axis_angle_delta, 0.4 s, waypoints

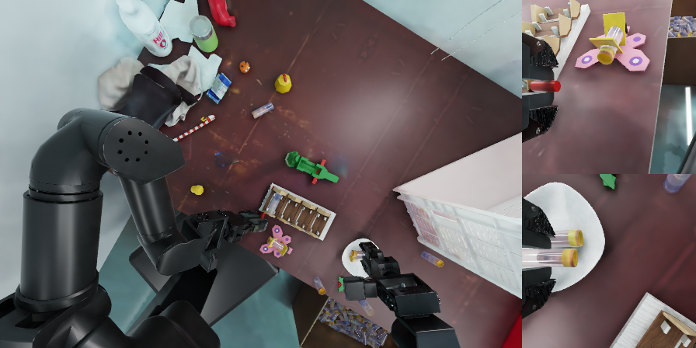R 475 -222 48, 2 -1 -100, 53 85 0, 21. L 281 80 34, 45 -43 -78, -34 73 -60, 13. Camera 406 224 778, -4 -4 -100, 77 -63 0

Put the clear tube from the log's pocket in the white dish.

right position: 0.0 0.1 0.0; rotation: 0.18 -0.79 0.59 0.5; gripper: 3.3
left position: 0.0 0.1 0.0; rotation: 0.69 0.72 0.02 0.3; gripper: 0.0
